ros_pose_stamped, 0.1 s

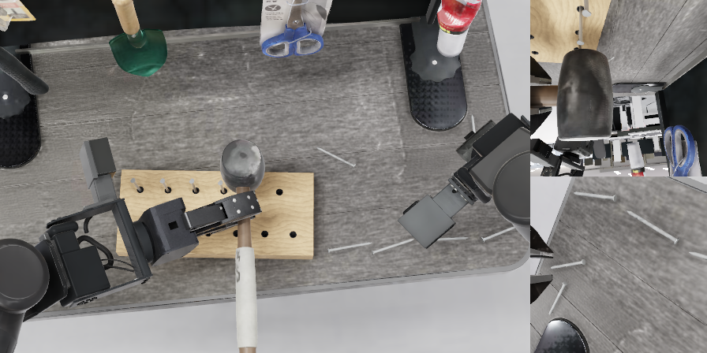R 475 -319 55, 27 -26 -93, 83 55 8, 19. L 435 4 106, 28 -91 -29, -3 -31 95, 21. Camera 162 7 1112, 29 -3 -96, -11 -99 0
right_pose: {position: {x: 0.4750, y: -0.3191, z: 0.0552}, orientation: {x: 0.469, y: 0.862, z: -0.052, w: 0.183}}
right_gripper: {position: 0.0186}
left_pose: {position: {x: 0.4346, y: 0.0039, z: 0.1064}, orientation: {x: 0.801, y: 0.073, z: 0.123, w: 0.582}}
left_gripper: {position: 0.0214}

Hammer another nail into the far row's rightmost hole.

right_pose: {position: {x: 0.4802, y: -0.3214, z: 0.0474}, orientation: {x: 0.412, y: 0.879, z: -0.101, w: 0.218}}
right_gripper: {position: 0.0192}
left_pose: {position: {x: 0.4220, y: 0.0095, z: 0.0840}, orientation: {x: 0.818, y: 0.071, z: 0.109, w: 0.560}}
left_gripper: {position: 0.0000}
